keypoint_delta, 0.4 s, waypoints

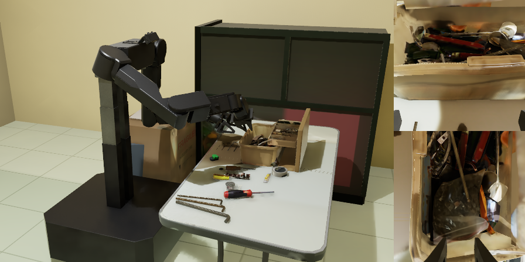R 235 655 1825, 40 85 34, 90 -31 -29, 23. L 194 720 2017, 87 38 -32, -35 0 -94, 99. Camera 818, 0 34 94, 100 0 0

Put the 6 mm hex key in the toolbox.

R421558391542472526524490477 L499502501502500505499500496
